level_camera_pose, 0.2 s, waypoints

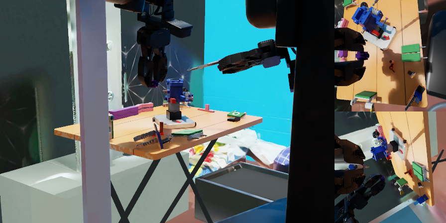R 165 117 1259, -93 30 20, -31 -39 -87, 11. L -43 158 1246, -4 96 27, -70 17 -70, 20. Camera 311, 0 20 98, 100 0 0
R541529565407530520469461413011 L489539561496596527430517430020

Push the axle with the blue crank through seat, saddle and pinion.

R545526569407532518468453418000 L490539562498595532423519438000
